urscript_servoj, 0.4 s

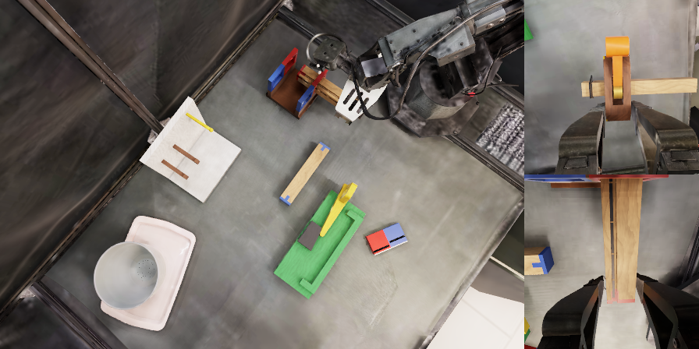R joints -35 -22 52 0 58 52, 120 -304 79, 1 0 -100, 5 -100 0, 28. L joints -31 4 16 3 67 -25, -180 153 126, 1 -6 -100, -99 15 -1, 24. Camera 97 35 766, 12 -14 -98, -77 -64 0
servoj([-0.6134, -0.3764, 0.9133, -0.0040, 1.0071, 0.9086]) # right
rq_move(145) # right
servoj([-0.5392, 0.0664, 0.2820, 0.0486, 1.1768, -0.4434]) # left
rq_move(162) # left

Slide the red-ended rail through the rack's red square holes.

servoj([-0.6695, -0.3491, 0.8877, -0.0053, 0.9992, 0.8660]) # right
rq_move(255) # right
rq_move(255) # left
